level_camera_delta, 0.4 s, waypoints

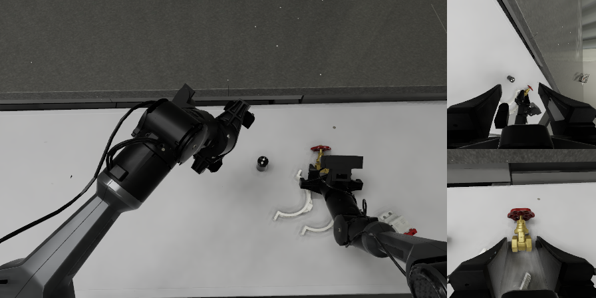R 247 711 259, 2 65 76, 100 0 -3, 49. L 5 495 250, 27 84 46, 58 -53 62, 72. Camera 726, -2 91 41, 100 2 0

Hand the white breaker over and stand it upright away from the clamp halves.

R519458470494500496501 L500500500500500500501
